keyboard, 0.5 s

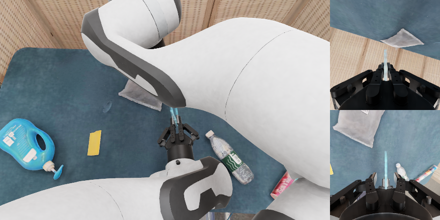R 3 553 321, 28 94 -22, 96 -25 13, 45. L 43 642 224, -6 33 94, -96 25 -14, 8. Camera 834, 1 93 38, 100 -1 0

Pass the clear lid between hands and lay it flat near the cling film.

L> d1 r1 x8
